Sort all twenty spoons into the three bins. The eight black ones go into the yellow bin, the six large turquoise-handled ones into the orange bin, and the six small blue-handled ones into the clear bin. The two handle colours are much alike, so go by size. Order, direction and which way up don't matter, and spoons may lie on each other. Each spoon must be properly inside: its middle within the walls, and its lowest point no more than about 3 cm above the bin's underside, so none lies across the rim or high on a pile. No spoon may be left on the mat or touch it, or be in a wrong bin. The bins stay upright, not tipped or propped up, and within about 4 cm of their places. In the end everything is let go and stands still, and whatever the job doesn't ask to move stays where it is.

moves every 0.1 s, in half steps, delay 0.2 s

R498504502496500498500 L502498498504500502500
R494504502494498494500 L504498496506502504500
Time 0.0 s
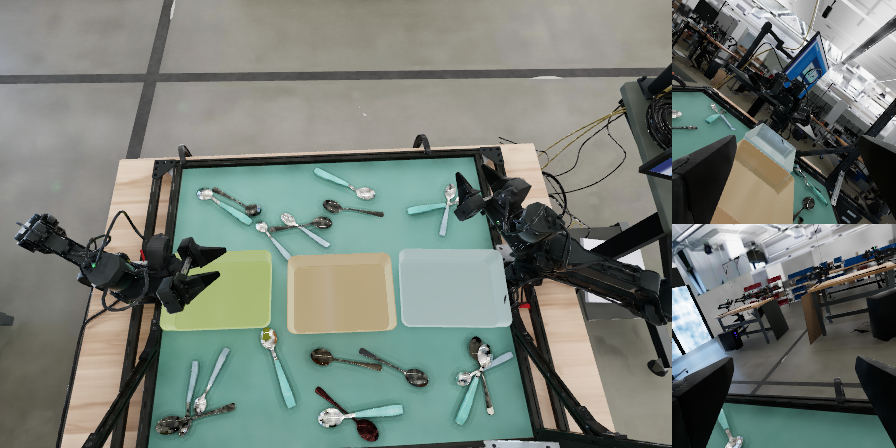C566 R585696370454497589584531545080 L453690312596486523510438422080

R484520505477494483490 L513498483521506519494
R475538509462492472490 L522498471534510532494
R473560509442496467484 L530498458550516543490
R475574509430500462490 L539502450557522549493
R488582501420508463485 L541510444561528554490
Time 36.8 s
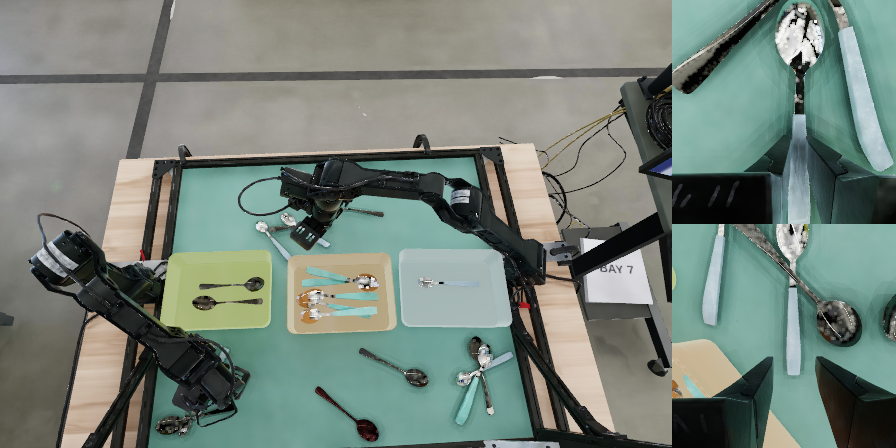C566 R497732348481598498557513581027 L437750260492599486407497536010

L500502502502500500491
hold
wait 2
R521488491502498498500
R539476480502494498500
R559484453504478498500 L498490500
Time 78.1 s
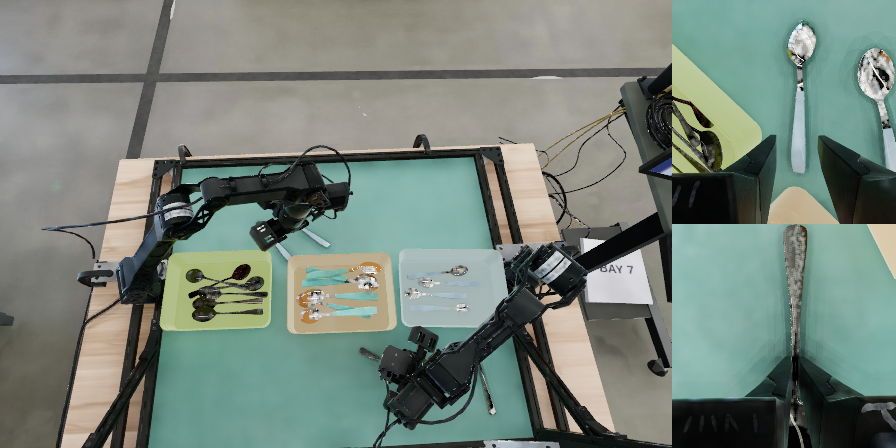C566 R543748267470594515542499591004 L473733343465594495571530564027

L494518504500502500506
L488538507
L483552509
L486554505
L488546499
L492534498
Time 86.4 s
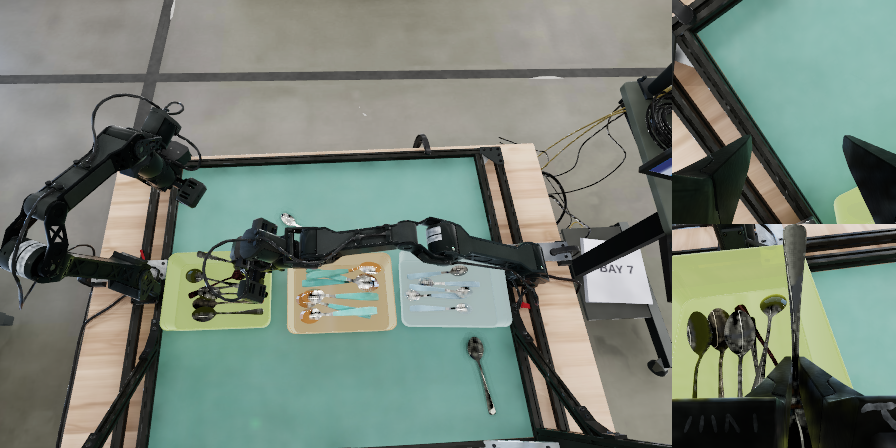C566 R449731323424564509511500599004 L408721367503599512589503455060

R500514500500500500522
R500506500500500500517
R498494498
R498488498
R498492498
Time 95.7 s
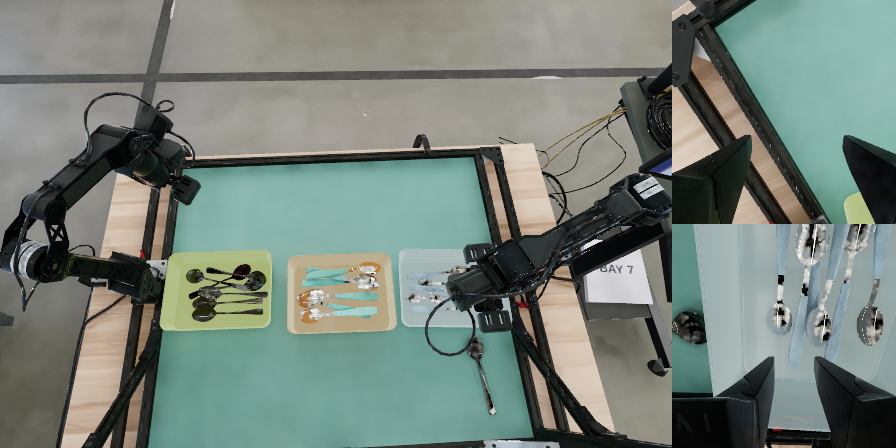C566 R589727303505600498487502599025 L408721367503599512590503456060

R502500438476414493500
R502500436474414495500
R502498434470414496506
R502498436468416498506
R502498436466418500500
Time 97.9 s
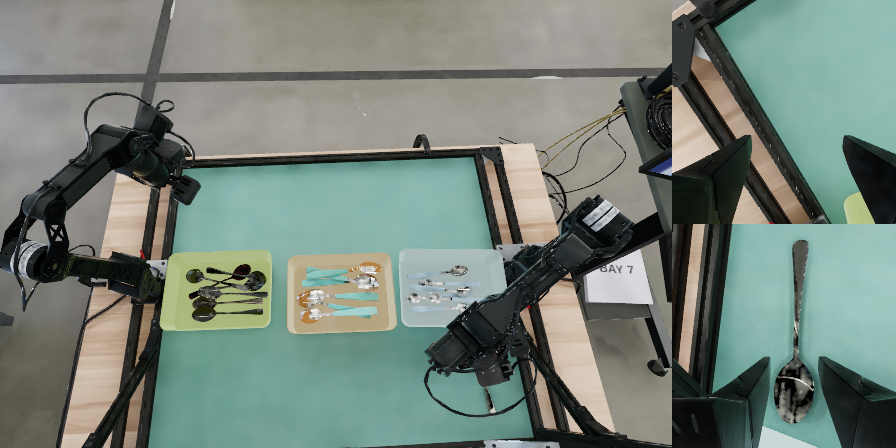C566 R591737269533590473406529481031 L408721367503599512590503456060

R508534492
R506526496
R504518498
R504512498
R502508498
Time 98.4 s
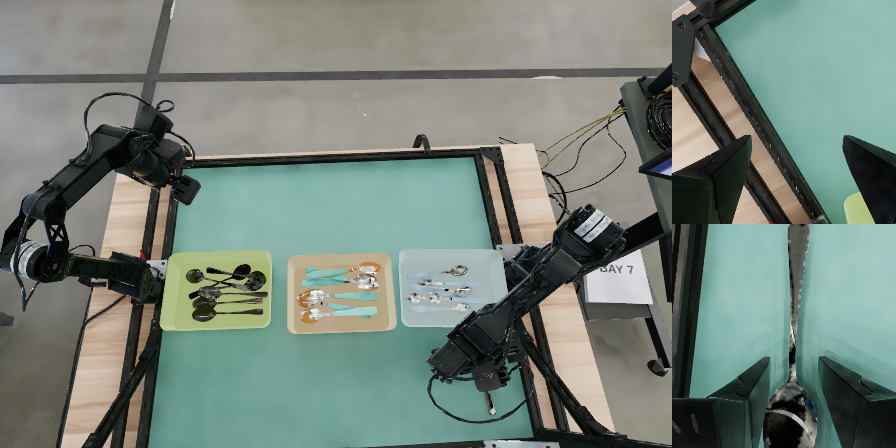C566 R593747267533590473406529481031 L408721367503599512590503456060

R502508498
R502508500500500500469
R502508500500500500469
R502506502500498500481
hold
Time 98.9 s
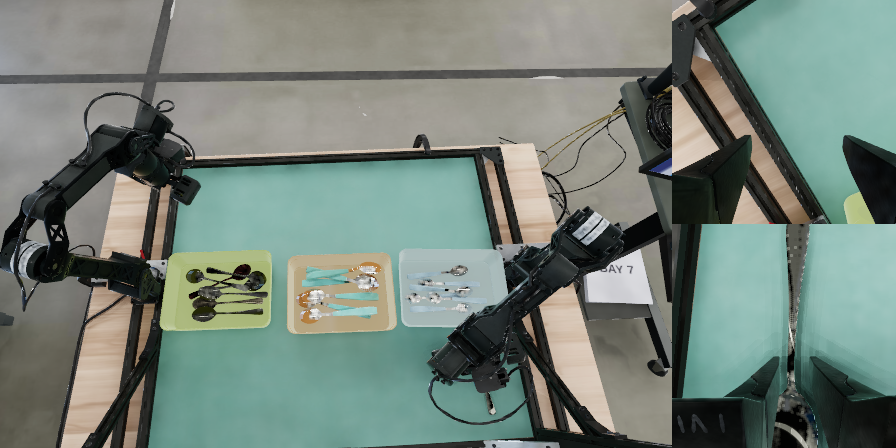C566 R593748266533590472406529481004 L408721367503599512590503456060

hold
hold
R500488500
R500474500
R496434500498502504496
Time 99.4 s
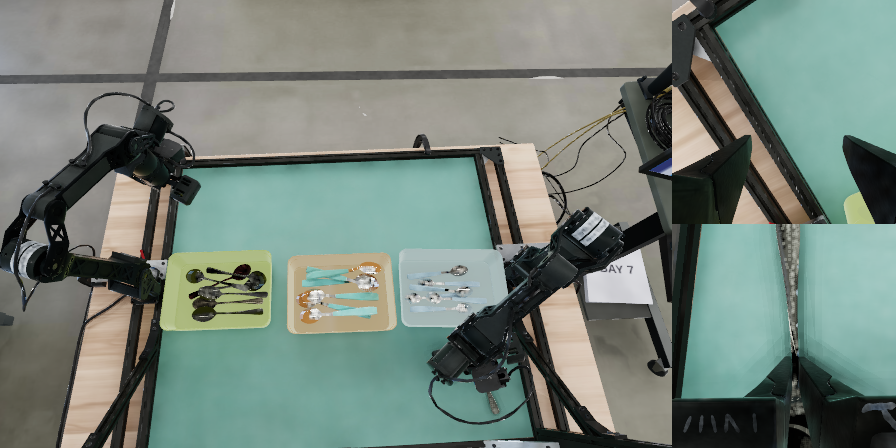C566 R593748266533590472406528480004 L408721367503599512590503456060

R494402500496504504496
R464386506493514512496
R437386512493522518496
R397396520494536528496
R372408525498546532496
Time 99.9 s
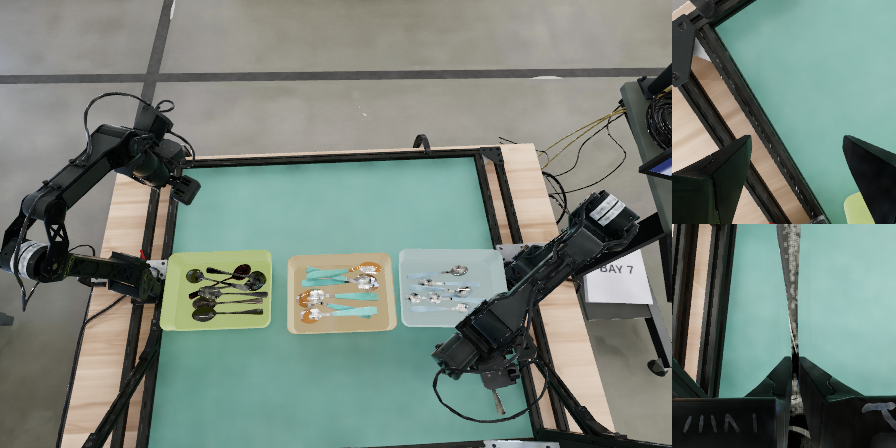C566 R589729267527591468404523485004 L408721367503599512590503456060

R356446530502550530496
R356474530505548526496
R356494532503548522496
R354494532501548524496
R354494532497548524496
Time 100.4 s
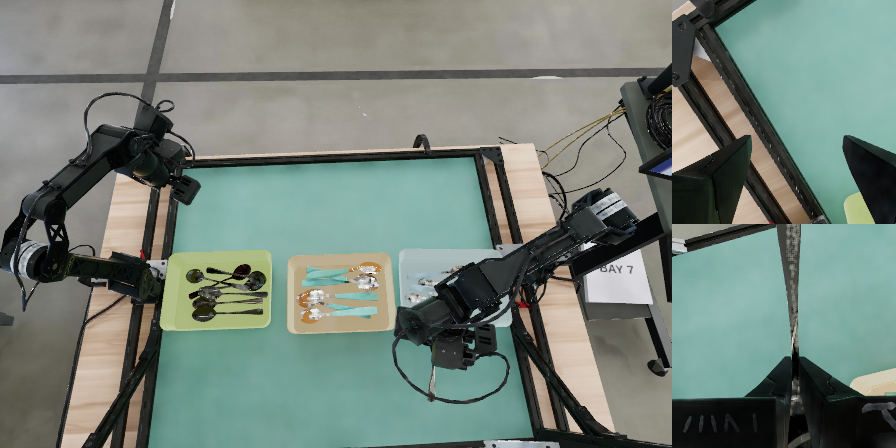C566 R552714274488593466404497527004 L408721367503599512590503456060

R354492530495548524496
R354492530491546524496
R356494532487546523496
R356490532483544523496
R354490532483544523496
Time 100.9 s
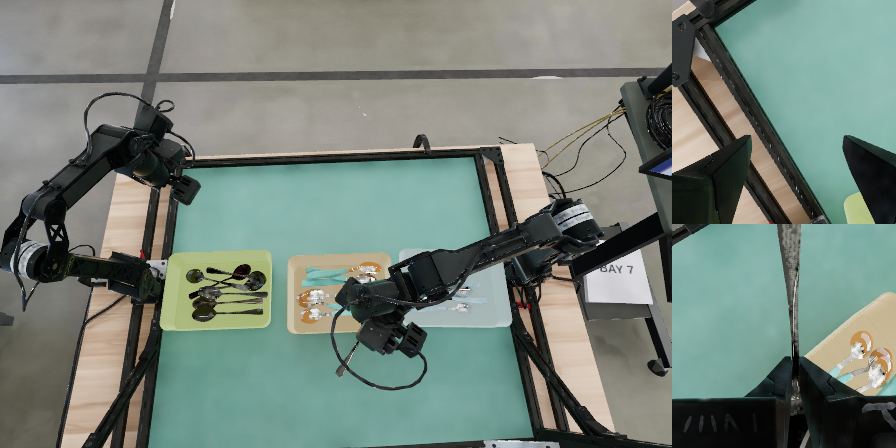C566 R516714282457586473425483564004 L408721367503599512590503456060

R354490532479540525496
R356490530476540527496
R356490530472538526496
R356488528471536524496
R360488530471532524496
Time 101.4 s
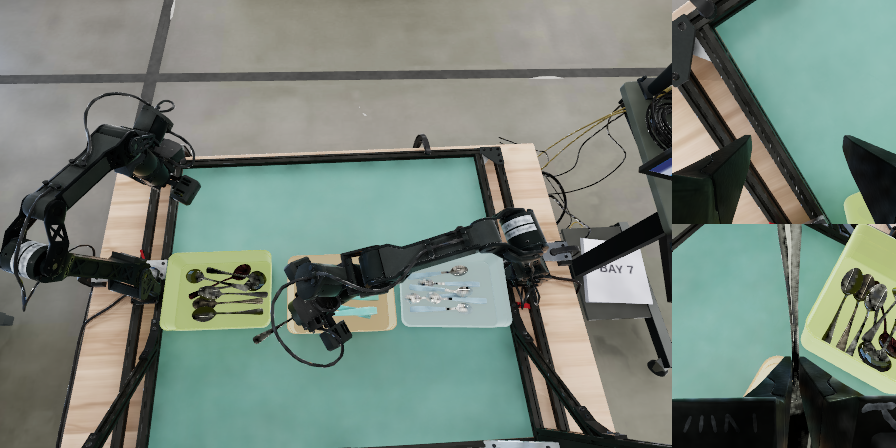C566 R480713290432570479457485589004 L408721367503599512590503456060

R366488530471530524496
R401512522479522515496
R433538516486514505496
R468568506494506492496
R488588503499502484496
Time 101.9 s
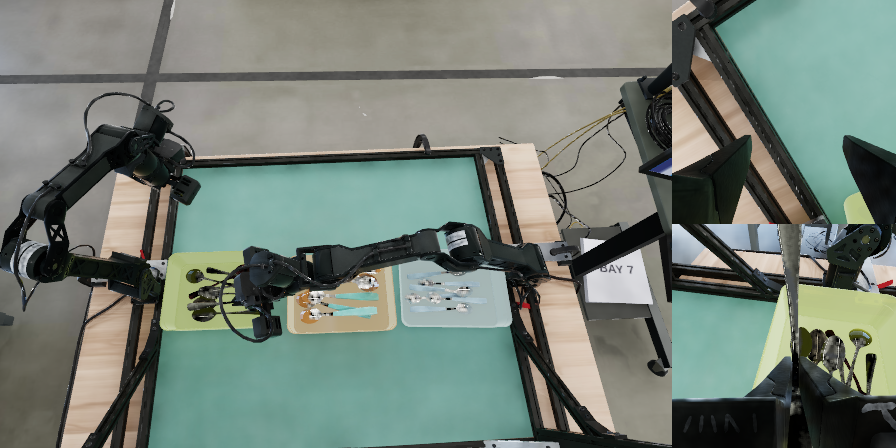C566 R453715297418555483479498598004 L408721367503599512590503456060

R500578500503500484496
R502564498503498488496
R500532500500500494522
R498514500500500498522
R498504500500500498517
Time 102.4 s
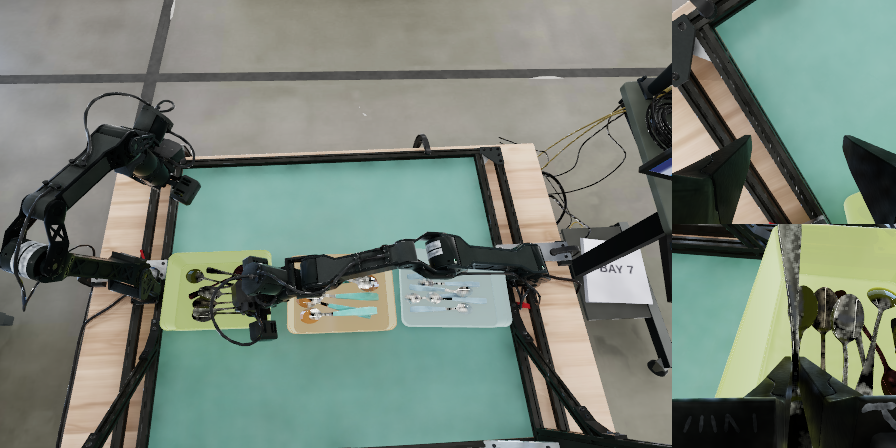C566 R451734297425564484480501598008 L408721367503599512590503456060

hold
hold
hold
hold
R508488500500500500505
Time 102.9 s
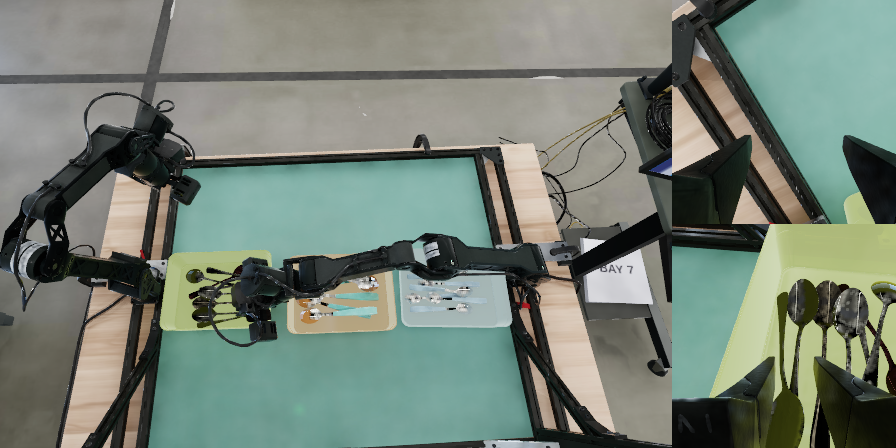C566 R450734297425565484480501598025 L408721367503599512590503456060

R518474503500500502505
R528442506500500498533
R534418506500500496530
R561430512503500490519
R587456519503502484500
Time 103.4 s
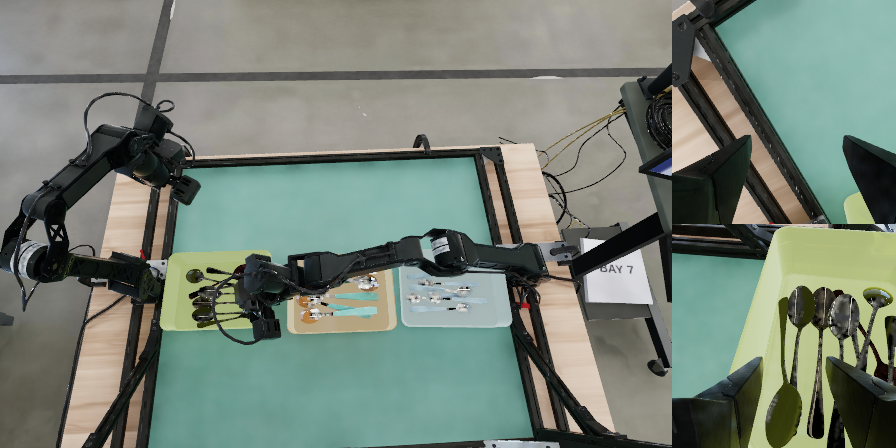C566 R454727298426565484480501598049 L408721367503599512590503456060

R615492525503502476500
R629504527504502472500
R633510530506502472500
R635510528506504472500
R635508528506504472500
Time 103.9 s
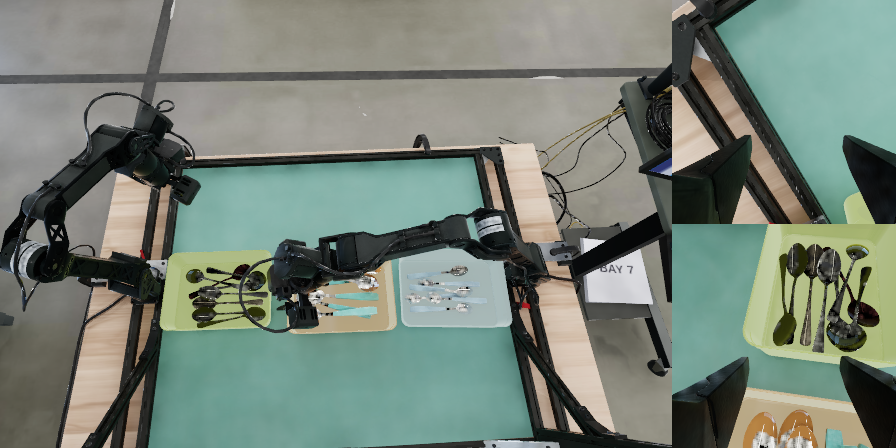C566 R479719303438577487482502598059 L408721367503599512590503456060

R635506528506502472500
R635506530506502472500
R633508530506504472500
R633506528506504472500
R635506528506502472500
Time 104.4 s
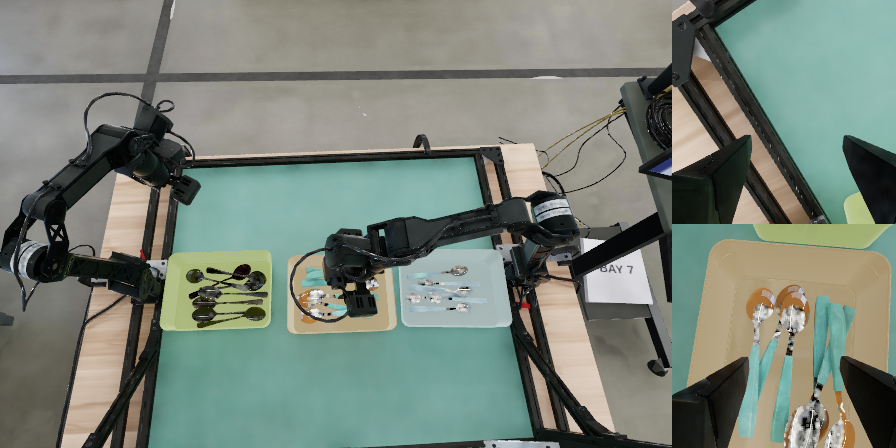C566 R516720310460591493485501599059 L408721367503599512590503456060

R635504528505502474500
R635506530505504474500
R617504525505504476500
R601502522505502478500
R563500514505500486500
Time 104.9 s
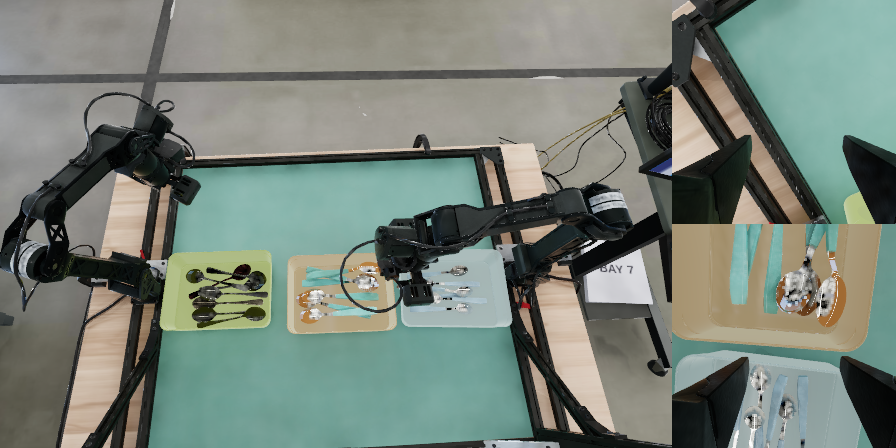C566 R546720316479598497488500599059 L408721367503599512590503456060

R534502508502500494500
R512500503
R506500502
hold
hold
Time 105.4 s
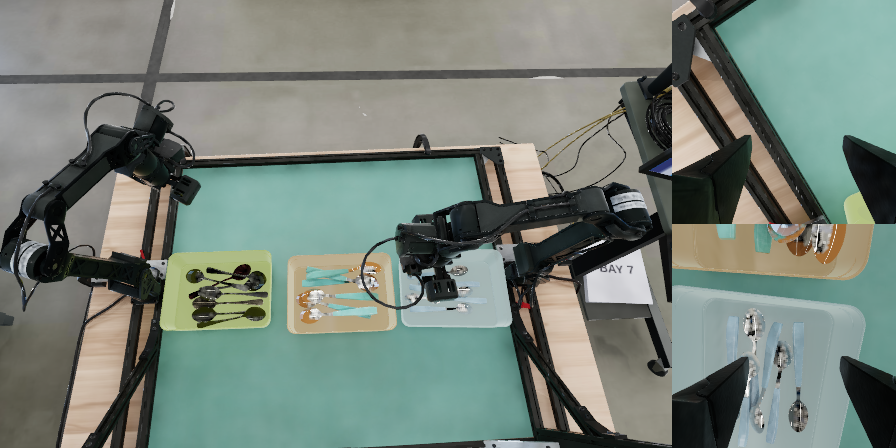C566 R557720319486599499488499599059 L408721367503599512590503456060

hold
hold
hold
hold
hold
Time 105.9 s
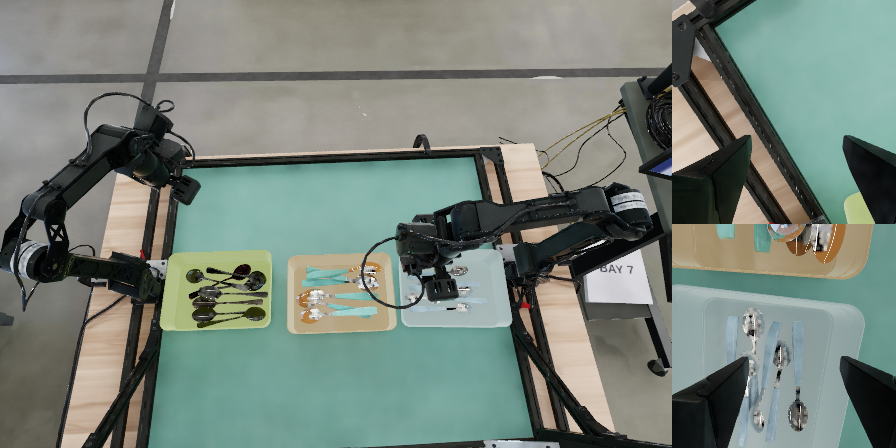C566 R558720319487599499488499599059 L408721367503599512590503456060

hold
hold
hold
hold
hold
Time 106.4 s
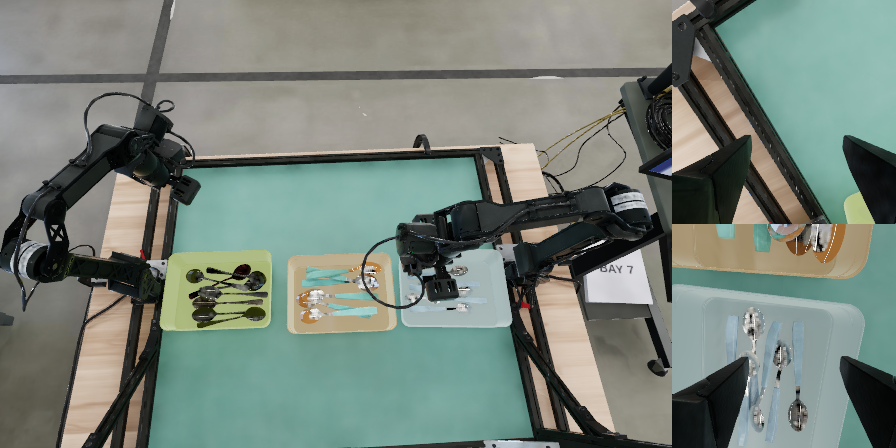C566 R558720319487599499488499599059 L408721367503599512590503456060

hold
hold
hold
hold
hold
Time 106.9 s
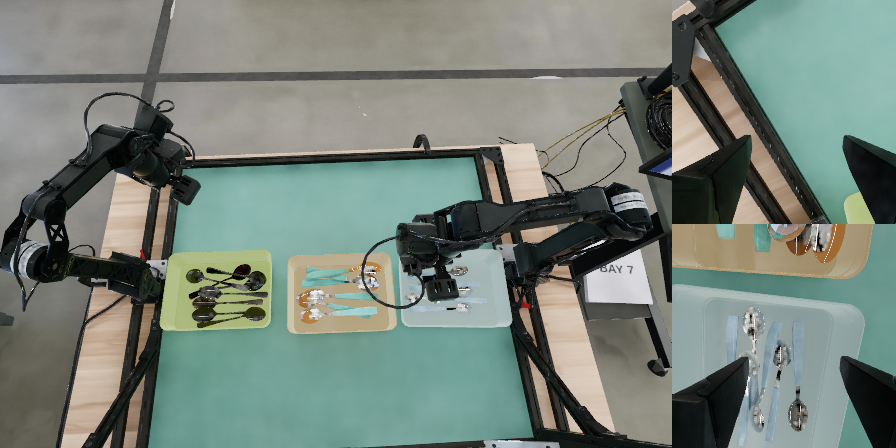C566 R558720319487599499488499599059 L408721367503599512590503456060

done
